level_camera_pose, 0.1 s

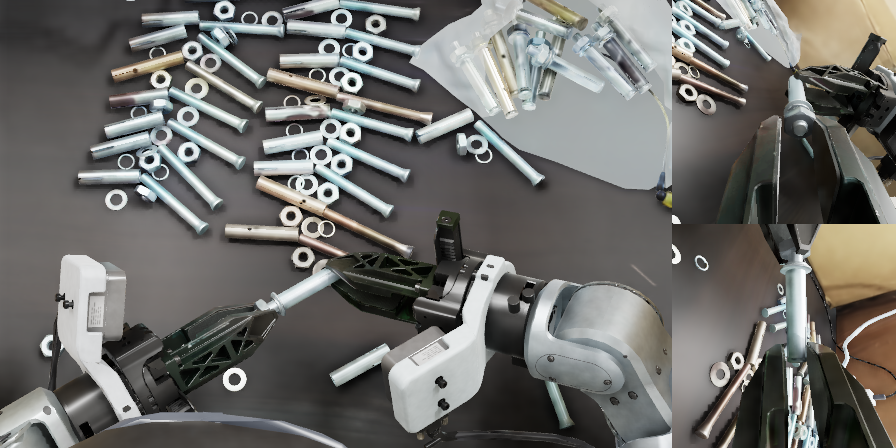R 6 668 183, -88 34 32, -13 -84 53, 10. L -51 659 151, 82 16 55, 44 -79 -42, 15. Camera 759, 0 95 31, 100 0 0
R502667296412534532487416553010 L487665288582516555544421458015

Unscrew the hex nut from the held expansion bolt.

R502667296412534532487416553000 L487665288582517554544420458002
